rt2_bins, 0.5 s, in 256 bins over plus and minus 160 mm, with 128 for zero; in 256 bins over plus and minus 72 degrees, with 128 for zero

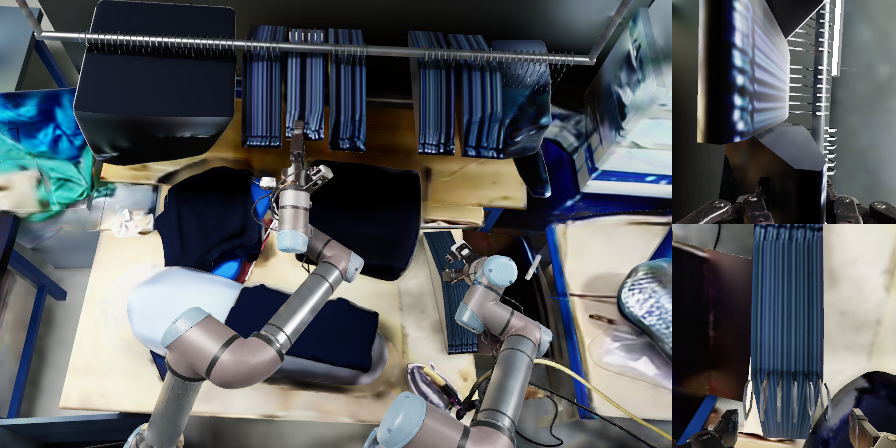R 574 -431 214, 34 4 -94, -11 99 0, 87. L 842 49 556, 96 -5 27, -27 3 96, 42. Camera -10 -1 1738, 44 -3 -90, -1 -100 3

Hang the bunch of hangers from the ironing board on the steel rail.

0 128 128 128 128 128 128 0 131 128 112 128 122 128 239
